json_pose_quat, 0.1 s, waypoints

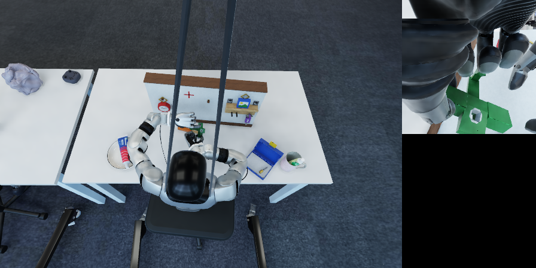R 301 -13 135, 62 -56 -55, 34 82 -45, 17, tips -41 77 128, -38 108 127, -32 75 77, -47 78 73, -57 81 60. L 331 8 196, 26 -55 -79, -29 -83 48, 35, tips 12 73 133, 10 121 131, 14 81 76, 29 84 75, 42 84 66. Camera -196 -47 1057, 48 3 -88, 9 -100 2
{"right": {"position": [0.301, -0.013, 0.135], "rotation": [0.377, 0.071, 0.877, -0.290], "gripper": 0.017, "thumb": [-0.041, 0.077, 0.128], "index": [-0.038, 0.108, 0.127], "middle": [-0.032, 0.075, 0.077], "ring": [-0.047, 0.078, 0.073], "little": [-0.057, 0.081, 0.060]}, "left": {"position": [0.331, 0.008, 0.196], "rotation": [0.276, 0.941, -0.106, 0.168], "gripper": 0.035, "thumb": [0.012, 0.073, 0.133], "index": [0.010, 0.121, 0.131], "middle": [0.014, 0.081, 0.076], "ring": [0.029, 0.084, 0.075], "little": [0.042, 0.084, 0.066]}}

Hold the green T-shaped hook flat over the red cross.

{"right": {"position": [0.304, -0.014, 0.138], "rotation": [0.379, 0.076, 0.876, -0.289], "gripper": 0.000, "index": [-0.038, 0.107, 0.127]}, "left": {"position": [0.331, 0.007, 0.200], "rotation": [0.278, 0.939, -0.112, 0.168], "gripper": 0.036, "thumb": [0.012, 0.074, 0.133]}}
